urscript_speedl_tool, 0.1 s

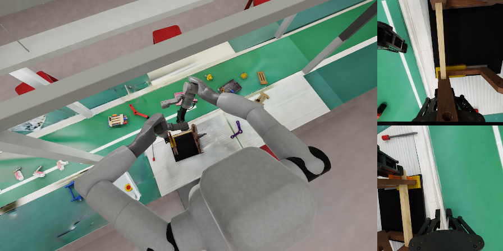R -63 975 319, -32 84 -45, -25 38 89, 13. L -120 945 214, 5 100 2, 32 1 -95, 18. Camera 1014, 0 96 29, 100 0 0

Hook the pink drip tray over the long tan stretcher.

speedl(in_tool([-0.036, 0.062, -0.062, -0.37, 0.07, -0.03]), a=5) # right
rq_move(214) # right
speedl(in_tool([-0.002, 0.000, -0.062, 0.00, 0.00, 0.00]), a=5) # left
rq_move(194) # left
